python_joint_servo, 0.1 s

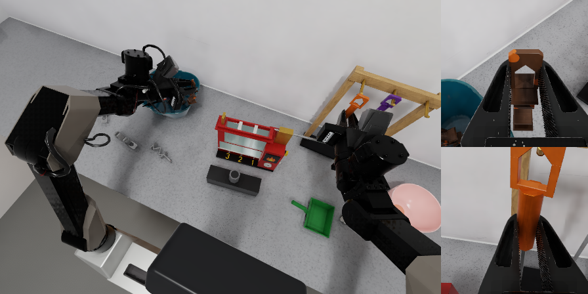R joints 25 108 -71 -38 -18 -3, 516 -155 301, 98 16 -15, 17 -99 0, 16. L joints 3 109 -67 -21 -39 20, 497 273 218, 75 -54 -37, -61 -78 -10, 22. Camera 128 4 727, 38 18 -91, 42 -91 0
right.servo_j([0.437, 1.884, -1.231, -0.663, -0.313, -0.045])
right.gripper.move(0.016)
left.servo_j([0.061, 1.909, -1.172, -0.368, -0.682, 0.357])
left.gripper.move(0.022)

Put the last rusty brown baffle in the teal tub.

right.gripper.move(0.000)
left.servo_j([0.112, 1.922, -1.142, -0.382, -0.638, 0.323])
left.gripper.move(0.000)
